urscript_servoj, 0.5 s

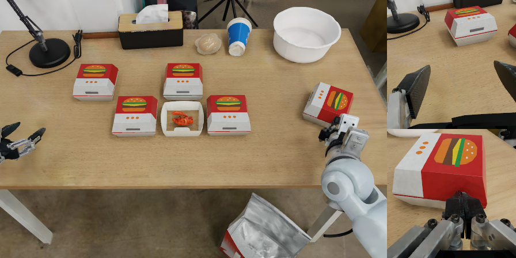R joints -95 -29 77 96 135 -20 52, 661 -456 55, 84 -33 -44, -37 -93 0, 3. L joints -115 -35 144 -90 -121 23 16, 634 389 112, 89 -29 -36, -31 -95 1, 71. Camera 151 -33 761, 58 -1 -82, -3 -100 -1
servoj([-1.6596, -0.5132, 1.3362, 1.6760, 2.3572, -0.3548, 0.9155]) # right
rq_move(248) # right
servoj([-2.0039, -0.6071, 2.5050, -1.5649, -2.1144, 0.4031, 0.2751]) # left
rq_move(73) # left

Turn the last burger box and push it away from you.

servoj([-1.7278, -0.5325, 1.3129, 1.4411, 2.2605, -0.4316, 0.6816]) # right
rq_move(250) # right
servoj([-2.0079, -0.6175, 2.5190, -1.5663, -2.1205, 0.3942, 0.2781]) # left
rq_move(76) # left
